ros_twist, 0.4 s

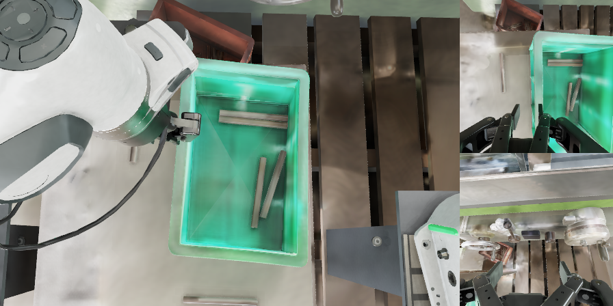R 346 -493 467, 49 2 -87, -4 -100 -4, 89. L 140 54 182, 1 -17 -99, -8 -98 17, 34. Camera 1 -7 809, 18 -5 -98, 0 -100 5

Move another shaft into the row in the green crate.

right_twist: {linear: {x: 0.000, y: 0.000, z: 0.000}, angular: {x: 0.00, y: 0.00, z: 0.00}}
right_gripper: {position: 0.089}
left_twist: {linear: {x: -0.067, y: -0.114, z: -0.017}, angular: {x: -0.02, y: 0.02, z: -0.06}}
left_gripper: {position: 0.034}
